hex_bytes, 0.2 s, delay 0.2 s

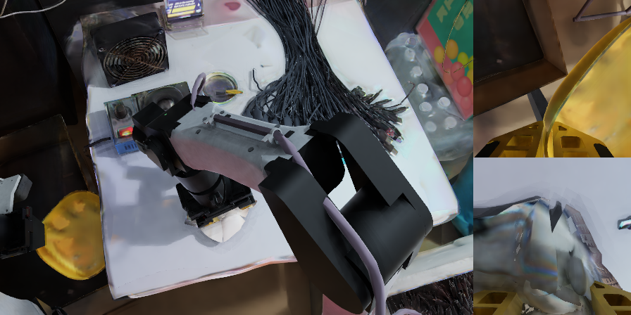R 32 681 221, 32 95 -4, 89 -28 36, 38. L -292 759 183, 35 93 10, 92 -36 16, 3. Camera 711, 6 91 42, 100 -7 0

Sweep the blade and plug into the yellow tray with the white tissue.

83B6E47B87FF7F67F6A03800800800800800800FFF
